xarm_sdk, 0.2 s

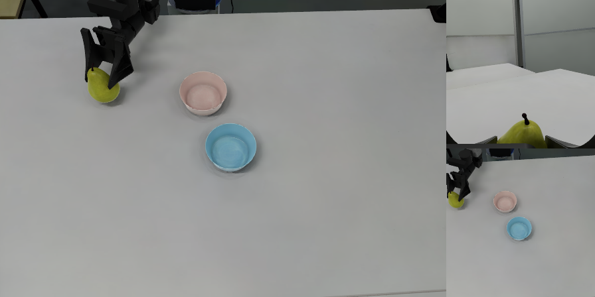R 534 -193 70, 94 -34 10, -33 -94 -6, 60. Camera 1028 105 755, -43 1 -90, -3 100 2
arm.set_servo_cartesian([533.8, -193.1, 70.3, -31.9, -83.5, -167.8])
arm.set_gripper_position(685)

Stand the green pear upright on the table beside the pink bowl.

arm.set_servo_cartesian([535.2, -192.1, 69.0, -31.3, -83.4, -168.2])
arm.set_gripper_position(229)
